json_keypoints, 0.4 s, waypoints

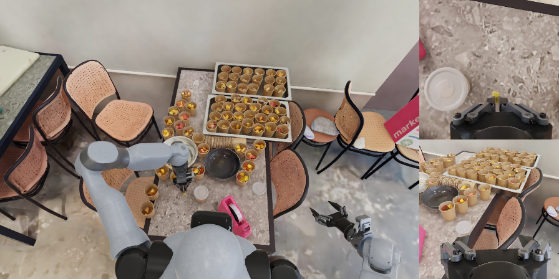R 300 -455 262, 75 29 -60, 37 -93 1, 90. L 396 145 64, -18 -4 -98, -21 98 0, 6. Camera -101 6 1298, 56 2 -83, 7 -100 2
{"right": {"points": [210.6, -489.7, 333.5, 279.6, -404.0, 260.7, 320.6, -505.8, 262.4]}, "left": {"points": [417.4, 149.3, 182.0, 393.3, 157.9, 64.0, 398.7, 132.0, 64.0]}}

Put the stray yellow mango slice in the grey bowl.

{"left": {"points": [473.2, 95.5, 237.9, 451.6, 100.9, 119.6, 455.7, 81.3, 119.6]}}
